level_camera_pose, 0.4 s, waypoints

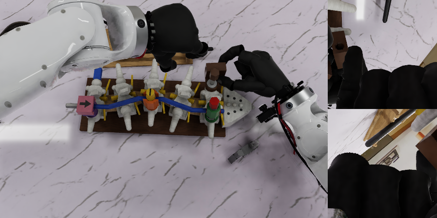R 114 612 321, -99 14 3, -3 3 -100, 17, tips -11 -129 205, -5 -150 197, -24 -125 103, -9 -127 94, 10 -120 89. L 23 555 319, 14 98 -16, 80 -2 60, 24, tips -4 143 195, 1 168 188, -15 136 94, 0 135 82, 16 126 79. Camera 700, -2 93 36, 100 2 0
R529653330401514503497503400017t500500500i500500500m500500500r500500500l500500500 L506639330514598484580498560024t500500500i500500500m500500500r500500500l500500500

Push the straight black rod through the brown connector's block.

R529653330401514503497503400000 L494646333536589471533517593023
